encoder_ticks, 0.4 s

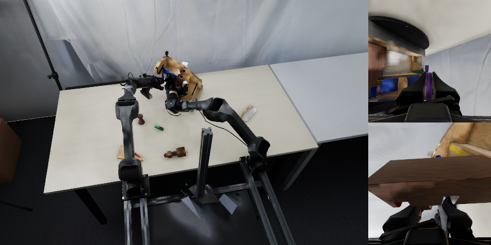R joints 49 140 -102 71 -57 39, 520 44 195, 100 -6 -1, 0 1 -100, 36. L joints -5 142 -112 -78 47 -80, 588 85 119, 49 -75 -44, 84 54 1, 11. Camera -560 166 1146, 62 -12 -78, -18 -98 0
2606,3637,883,2858,1397,2491,36,1990,3662,775,1163,2588,1142,11

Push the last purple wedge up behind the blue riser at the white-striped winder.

2606,3637,883,2858,1397,2491,24,1990,3655,769,1175,2589,1127,0
